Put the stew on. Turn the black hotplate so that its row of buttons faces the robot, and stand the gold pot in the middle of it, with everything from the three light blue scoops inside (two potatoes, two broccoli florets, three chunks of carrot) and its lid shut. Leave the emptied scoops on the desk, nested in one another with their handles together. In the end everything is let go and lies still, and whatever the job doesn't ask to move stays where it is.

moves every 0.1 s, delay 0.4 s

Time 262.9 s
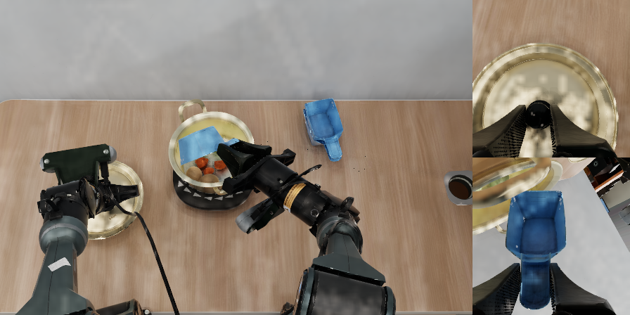C564 R494702355426519565436449442025 L434729343491589545598502517022

hold
hold
hold
R500500500497502502490
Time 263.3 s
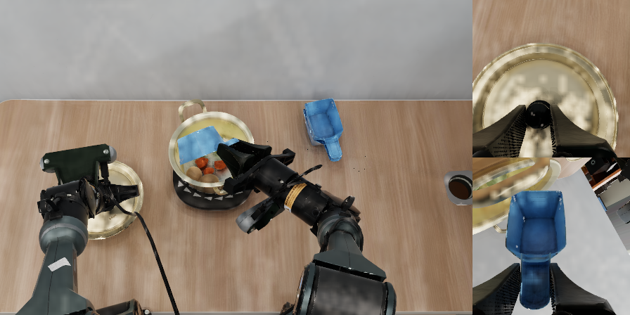C564 R494701355425517564438448441025 L434729343491589545598502517022

R501499501496504505490
R502500502494507507490
R504500503493509508490
R504501502492510509490
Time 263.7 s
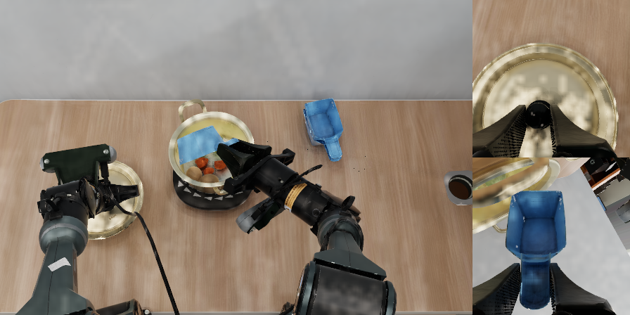C564 R494701355425517564438448441025 L434729343491589545598502517022

R504501502491510509490
R504501502491510510490
R505501502490510511490
R506502502490511511490
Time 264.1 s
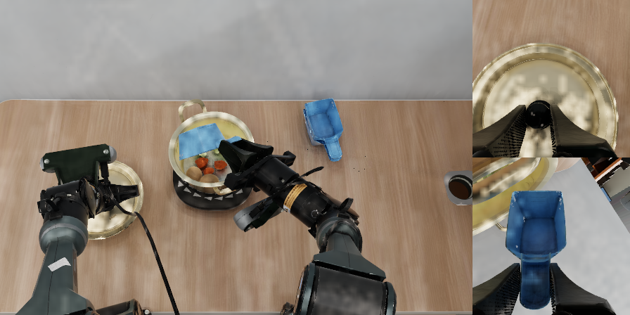C564 R495701356429515569439440449025 L434729343491589545598502517022

R506502502490511512490
R507502503489512513490
R508502503489513514490
R509502503488514515490
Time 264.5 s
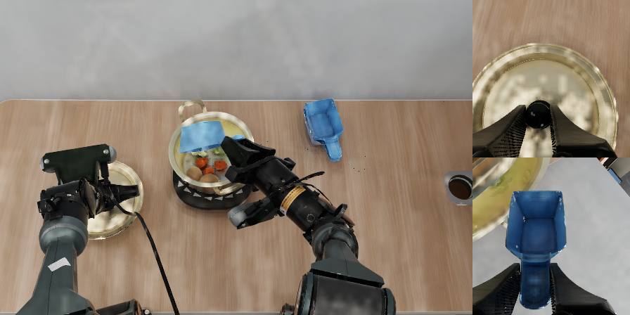C564 R496701357434514574441431459025 L434729343491589545598502517022

R510503503488514515490
R511503503487515516490
R512504502487515517490
R513505502486515518490
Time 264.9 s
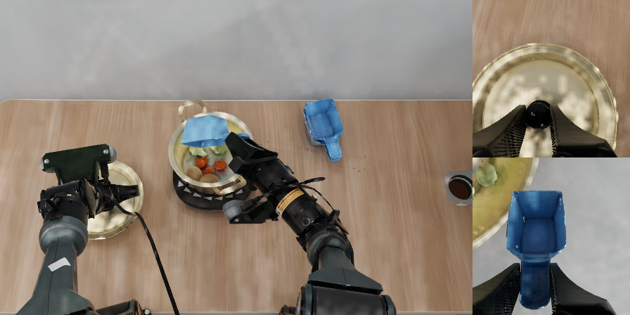C564 R498701359441513580447419474025 L434729343491589545598502517022

R513505502486515518490
R513505501486514518490
R513505501487514518490
R513505501487514519490
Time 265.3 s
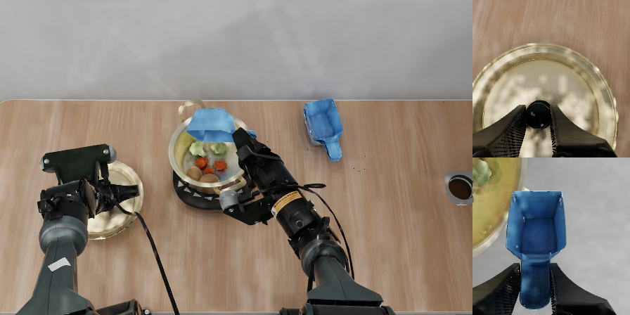C564 R501701360452514587459409492025 L434729343491589545598502517022

R513505501487514519490
R513504501487514519490
R512502502488514519490
R511500502488514519490
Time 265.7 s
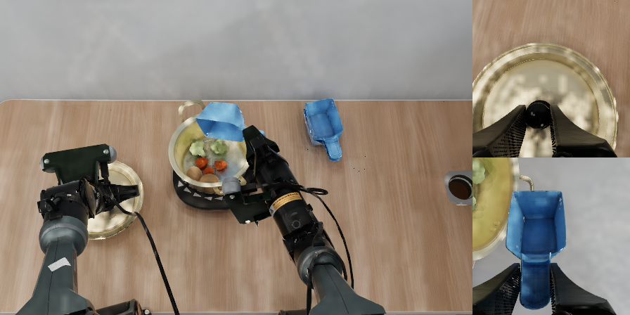C564 R505702361463518591477403510025 L434729343491589545598502517022

R511500502488514519490
R511501502488514519490
R510502501488513519490
R510502501489513519490
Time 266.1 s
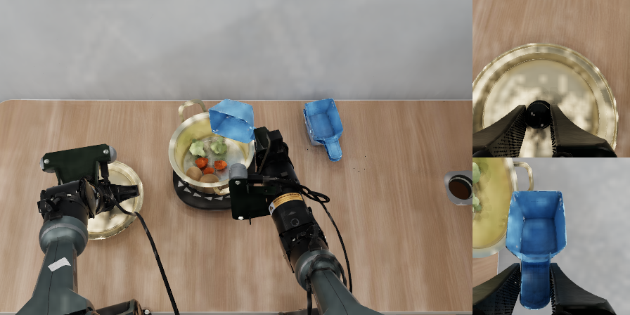C564 R509704362474525593498403526025 L434729343491589545598502517022

R509502500489513520490
R508502500489512520490
R508502499489512520490
R508502499489512520490
